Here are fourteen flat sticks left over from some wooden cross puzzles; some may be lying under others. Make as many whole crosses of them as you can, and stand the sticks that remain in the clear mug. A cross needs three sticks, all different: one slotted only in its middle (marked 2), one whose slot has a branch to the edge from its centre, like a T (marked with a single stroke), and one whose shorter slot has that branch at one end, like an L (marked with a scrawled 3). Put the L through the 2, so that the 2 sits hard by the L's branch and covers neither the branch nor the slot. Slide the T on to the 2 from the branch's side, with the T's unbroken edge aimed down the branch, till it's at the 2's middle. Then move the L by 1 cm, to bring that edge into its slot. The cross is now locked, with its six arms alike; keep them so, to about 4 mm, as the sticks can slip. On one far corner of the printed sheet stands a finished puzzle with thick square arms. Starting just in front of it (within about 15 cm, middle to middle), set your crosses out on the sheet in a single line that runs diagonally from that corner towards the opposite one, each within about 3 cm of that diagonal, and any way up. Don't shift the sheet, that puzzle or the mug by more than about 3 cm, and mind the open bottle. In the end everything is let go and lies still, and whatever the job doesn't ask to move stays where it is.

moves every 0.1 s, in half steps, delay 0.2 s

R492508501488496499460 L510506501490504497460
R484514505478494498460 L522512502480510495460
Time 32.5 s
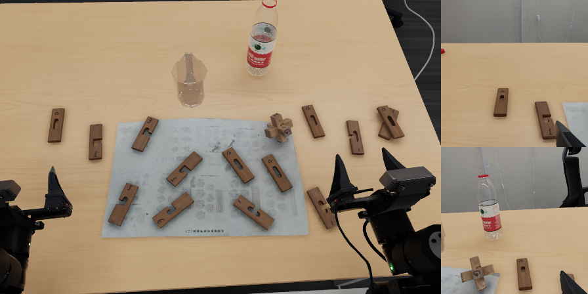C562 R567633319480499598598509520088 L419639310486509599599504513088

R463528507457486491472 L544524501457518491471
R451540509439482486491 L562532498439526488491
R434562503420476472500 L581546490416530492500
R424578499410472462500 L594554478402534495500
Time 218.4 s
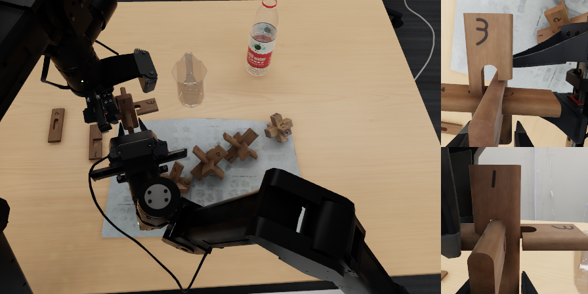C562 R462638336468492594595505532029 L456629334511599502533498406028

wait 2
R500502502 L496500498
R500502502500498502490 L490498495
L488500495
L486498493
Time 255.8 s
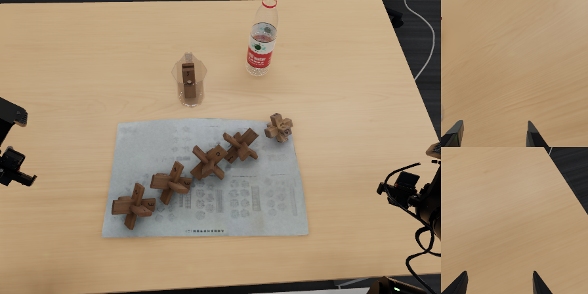C562 R594642308523569568595500468046 L408629316474569568585550482045

L495552433524438438500
L499538458519456453500
L502528474512470467500
L503514490507484482500
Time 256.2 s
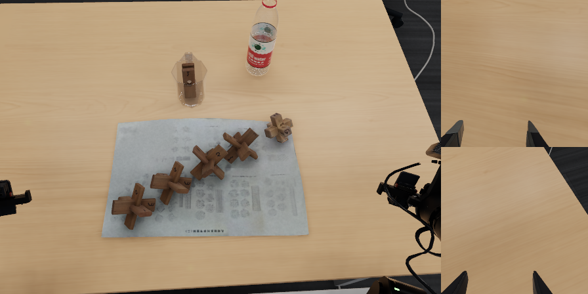C562 R594642308523569568595500468046 L405639300471568567594509532045

L502508496503494492500
L502502500
hold
hold
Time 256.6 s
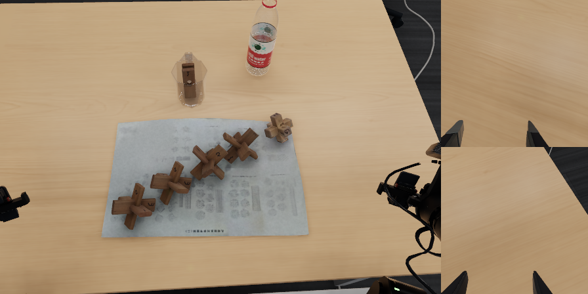C562 R594642308523569568595500468046 L405641299471568567592502538045

hold
hold
hold
hold
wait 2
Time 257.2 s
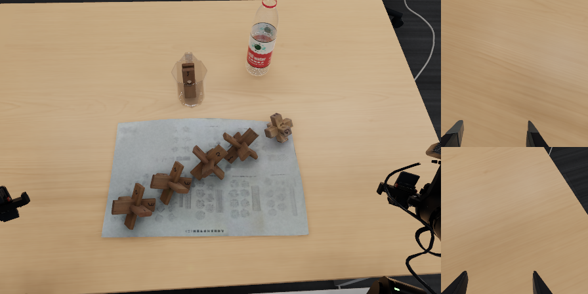C562 R594642308523569568595500468046 L405641299472568567593501538045

hold
hold
hold
hold
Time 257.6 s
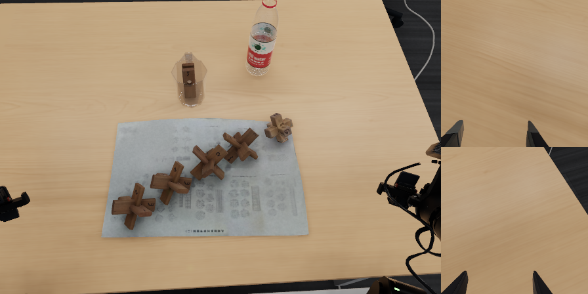C562 R594642308523569568595500468046 L405641299472568567593501538045

hold
hold
hold
hold
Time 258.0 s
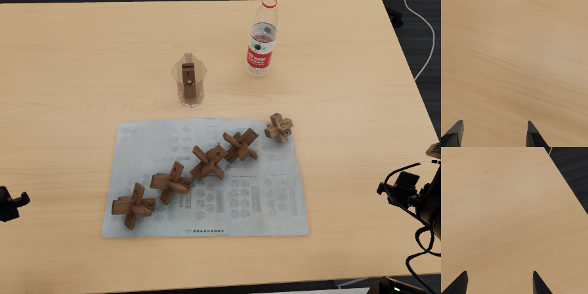C562 R594642308523569568595500468046 L405641299472568567593501538045

done
